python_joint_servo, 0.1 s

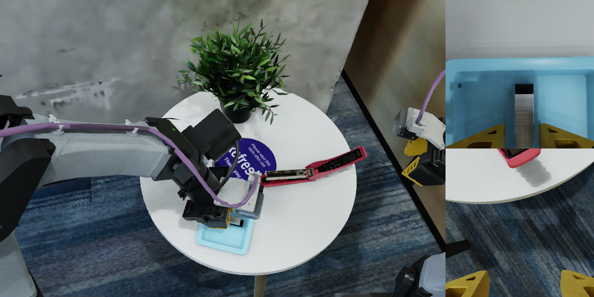R joints -28 90 60 -65 -27 -99, 254 -358 87, 15 44 -89, 94 -34 0, 42. L joints -53 104 61 -30 21 50, 178 -17 25, -12 -43 -90, -97 26 0, 17. Camera -116 3 718, 54 -2 -84, -1 -100 1
right.servo_j([-0.485, 1.576, 1.056, -1.128, -0.480, -1.733])
right.gripper.move(0.042)
left.servo_j([-0.917, 1.816, 1.057, -0.522, 0.362, 0.866])
left.gripper.move(0.017)

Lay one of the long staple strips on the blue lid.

left.servo_j([-0.917, 1.833, 1.054, -0.522, 0.368, 0.865])
left.gripper.move(0.018)
